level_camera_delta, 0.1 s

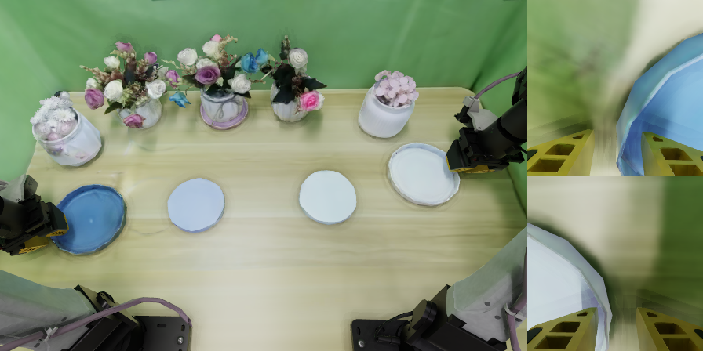R 400 563 323, -12 99 2, 99 12 -2, 24. L -404 569 183, 12 99 4, 85 -13 51, 30. Camera 584, -1 88 48, 100 1 0

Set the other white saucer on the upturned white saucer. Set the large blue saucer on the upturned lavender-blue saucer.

R494507491497499501496 L500500500500500500495
